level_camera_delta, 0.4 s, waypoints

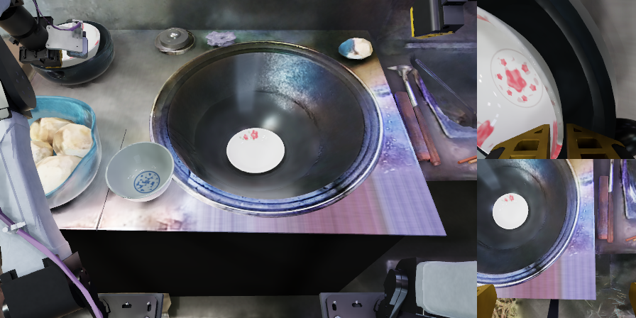R 268 217 337, -1 87 49, 100 1 0, 93. L -437 468 618, -4 91 41, 7 42 -91, 7. Camera 544, -1 82 57, 100 1 0

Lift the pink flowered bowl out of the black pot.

R500500500 L499487500503500501513
